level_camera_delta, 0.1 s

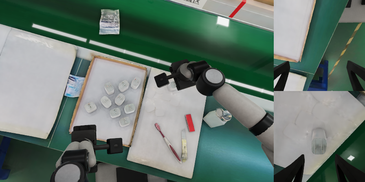R 238 691 247, 3 100 3, -32 -1 95, 48. L -90 647 -12, 0 100 0, 9 0 -100, 89. Camera 796, 10 96 28, 99 -11 0

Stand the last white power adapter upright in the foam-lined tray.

R501499502499503502499
